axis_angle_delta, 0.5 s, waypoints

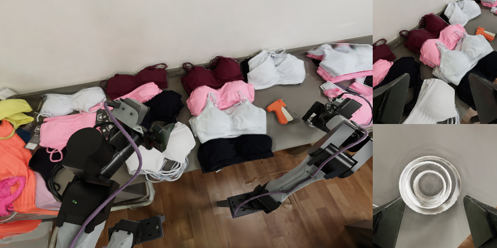R 274 -677 28, 43 -51 -75, -77 -64 -1, 85. L 282 58 381, 68 -73 -11, -73 -68 2, 86. Camera 51 31 802, 42 -10 -90, -22 -97 0

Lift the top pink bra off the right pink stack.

right position: 2.0 6.5 8.7; rotation: -0.55 0.12 0.82 6.4; gripper: 6.8
left position: 0.1 0.0 -0.1; rotation: -0.94 -0.05 -0.35 0.5; gripper: 8.7
